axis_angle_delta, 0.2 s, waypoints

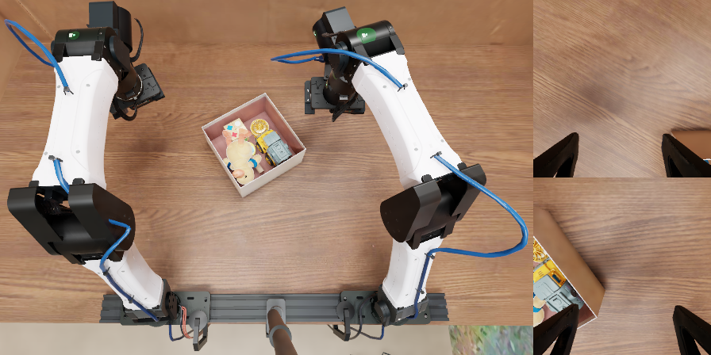R 426 -114 183, 17 -2 -99, 0 -100 2, 73. L 434 305 190, 24 16 -96, 50 -87 -2, 61. Camera 63 35 791, 31 -2 -95, 0 -100 2

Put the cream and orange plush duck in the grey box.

right position: -0.5 -1.3 0.7; rotation: 0.72 0.19 0.67 1.1; gripper: 7.3
left position: 0.0 0.0 0.0; rotation: -0.77 0.01 -0.63 0.1; gripper: 6.1
